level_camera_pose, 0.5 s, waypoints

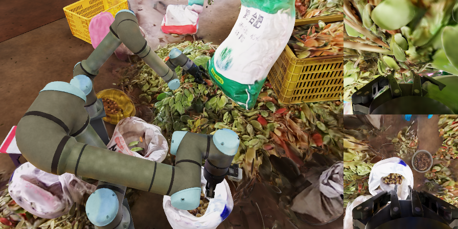R 149 836 325, -4 99 -10, -22 -10 -97, 35. L 251 1009 1167, 75 65 -6, 27 -22 94, 51. Camera 1368, 1 76 65, 100 -1 0
R537709331496599490478490403035 L563752542575565494527478594051

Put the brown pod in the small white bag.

R537709331496599490478490403034 L568757541575566494527478594050
